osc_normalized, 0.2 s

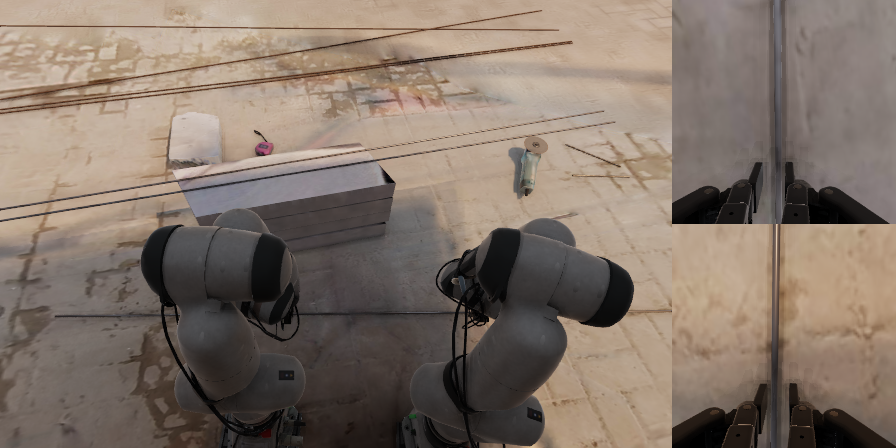R 345 -373 27, 0 0 -100, -99 -11 0, 22. L 292 205 28, 1 0 -100, 100 8 1, 22. Camera -168 46 1209, 57 3 -82, 8 -100 2

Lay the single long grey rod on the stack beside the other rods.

[0.001, 0.000, -0.013, 0.000, 0.000, 0.000, 0.50, 0.002, -0.001, -0.007, 0.000, 0.000, 0.000, 0.51]
